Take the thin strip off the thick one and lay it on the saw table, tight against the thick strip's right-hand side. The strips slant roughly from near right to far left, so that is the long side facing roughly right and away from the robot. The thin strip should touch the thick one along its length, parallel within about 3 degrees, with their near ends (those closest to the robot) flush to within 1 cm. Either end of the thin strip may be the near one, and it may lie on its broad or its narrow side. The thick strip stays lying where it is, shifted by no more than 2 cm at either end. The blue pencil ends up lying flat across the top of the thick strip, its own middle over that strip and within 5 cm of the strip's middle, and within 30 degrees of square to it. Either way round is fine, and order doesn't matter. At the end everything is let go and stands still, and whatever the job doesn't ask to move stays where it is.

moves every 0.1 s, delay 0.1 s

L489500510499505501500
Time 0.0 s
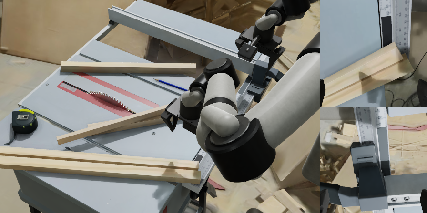C547 R576706491500600501420499561089e652620503 L520708418498600498581500441089e530620344

R501500497 L477500521499510502500
R501500497 L473499527499512502500
R501500498 L474497528499512502460
L472497529499513503460
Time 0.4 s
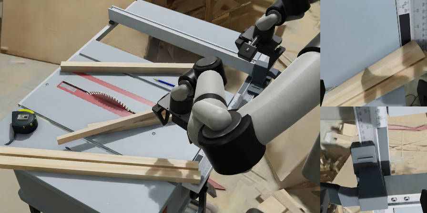C547 R576706491500600501420499561089e652620503 L514709423498600496575499434090e528621348

L473497528499512503460
L474497527498512502478e492503523
L473497528498512502494e492503524
L473497527499512503500
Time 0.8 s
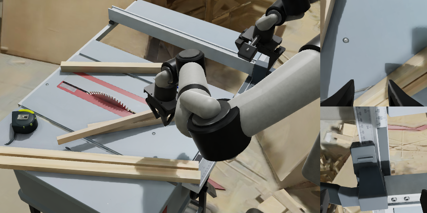C547 R576706491500600501420499561089e652620503 L504709433494600495563500422032e525624355

L474500526499513502500
L473503523498512502500
L473503520498510502500
L486504513498507501500
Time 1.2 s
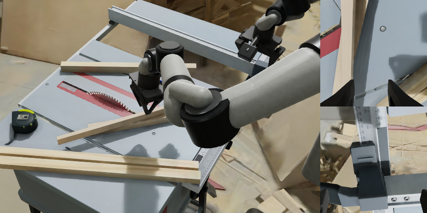C547 R576706491500600501420499561089e652620503 L490709444489599495548501412032e522627364

L489508506499505501500
L488511501499504500500
L486511499499503500500
L488508500
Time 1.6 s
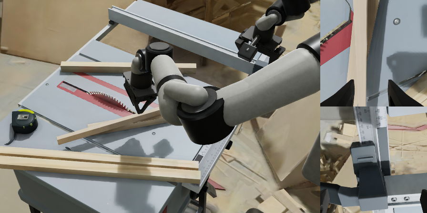C547 R576706491500600501420499561089e652620503 L486712446489599494542500409032e521630368

L491506503500502501500
L493505503
L494504502501502501500
L494503502
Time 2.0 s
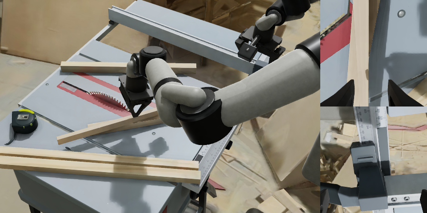C547 R576706491500600501420499561089e652620503 L483715446488599494540499408032e521632370

L493502501
L493503501500502501500
L494503502
L496501502
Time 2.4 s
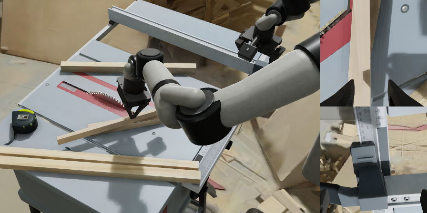C547 R576706491500600501420499561089e652620503 L481716446488599494539499408032e521633370

L497500502
L497499502
L498499502
L498499501
L498499501
hold
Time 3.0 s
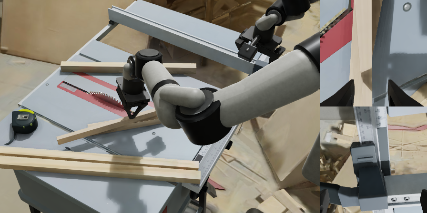C547 R576706491500600501420499561089e652620503 L481717446488599494538499408032e521633371

hold
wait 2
L499504502
L499508503
L500511503
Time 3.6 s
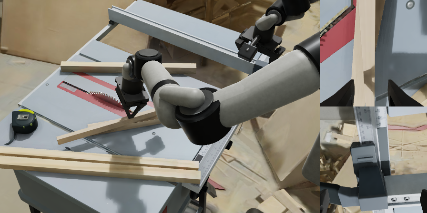C547 R576706491500600501420499561089e652620503 L480717447487599495538500408032e521634371

L500512501
L499511500
L498511499
L499507500
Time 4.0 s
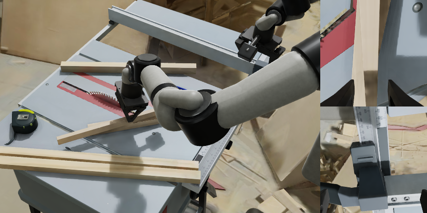C547 R576706491500600501420499561089e652620503 L479722447487599495538500408032e521636373

L500503500
L501499501500500500477
L500499501500500500477
L500499501500500500489
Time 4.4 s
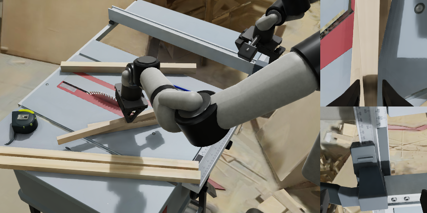C547 R576706491500600501420499561089e652620503 L479723447487599494538500408016e521637373

hold
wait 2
L501492501
L502485501
L513484509500503500500
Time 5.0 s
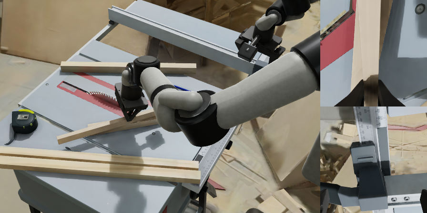C547 R576706491500600501420499561089e652620503 L479722447487599495538500407012e521637373

L524488517500506500500
L520496511499504499500
L523501512498505499500
L524502514498505500500
